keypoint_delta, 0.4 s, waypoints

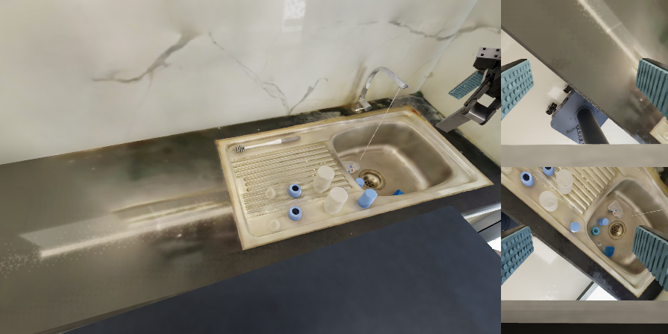R 386 306 371, -11 96 27, 56 -17 81, 84. L -566 310 77, -9 96 27, 53 -18 83, 84. Base. Head -17 53. Camera 709, 0 79 61, 100 0 0

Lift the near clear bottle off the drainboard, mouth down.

R427618520515499459512520464 L500500500500500500500500500 B500500499 E500500
